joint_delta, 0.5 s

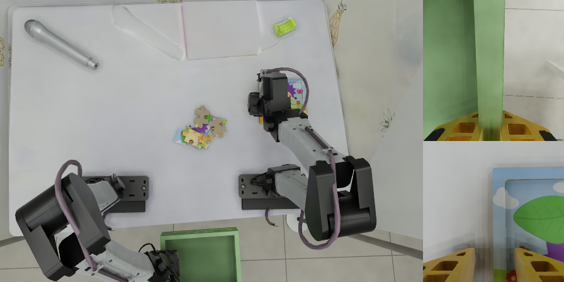R joints 8 74 22 -8 5 8, 264 -206 18, 50 -1 -86, -3 -100 0, 30. L joints -144 92 38 -30 3 33, -205 88 -11, -11 -4 -99, -4 100 -3, 7. Camera -1 7 859, 16 -7 -98, -2 -100 7

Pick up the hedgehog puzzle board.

R498511501499501503501 L506543460525471502493
